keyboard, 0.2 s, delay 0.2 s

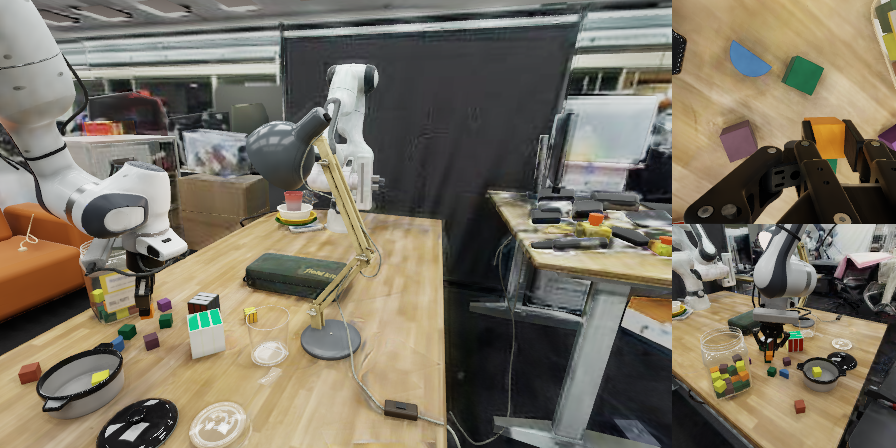R -440 428 677, -21 98 7, -35 -14 93, 26. Camera 493, 0 30 95, 100 -2 0

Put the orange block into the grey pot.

> a2 r4 s13 i2 q8 l1 x26
